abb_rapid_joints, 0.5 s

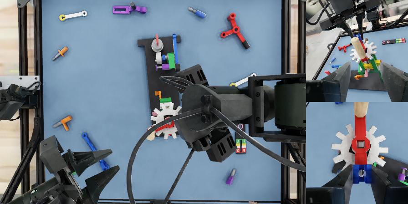R joints 1 97 96 -62 -11 -20, -39 -57 248, -19 47 -86, 91 42 2, 20. L joints -41 87 82 -45 -57 -20, -123 101 317, 41 -82 -41, -89 -26 -38, 38. Camera 4 2 697, -2 3 -100, 0 -100 -3
T_ROB_R: MoveAbsJ [1.1,97.0,96.5,-61.7,-10.8,-19.8], vmax, fine, tool0;
T_ROB_R: g_MoveTo 19.9;
T_ROB_L: MoveAbsJ [-40.6,86.5,81.9,-45.3,-57.5,-19.8], vmax, fine, tool0;
T_ROB_L: g_MoveTo 38.3;

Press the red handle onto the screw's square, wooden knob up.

T_ROB_R: MoveAbsJ [1.1,96.7,94.8,-60.5,-10.8,-19.8], vmax, fine, tool0;
T_ROB_R: g_MoveTo 0.0;
T_ROB_L: g_MoveTo 39.1;
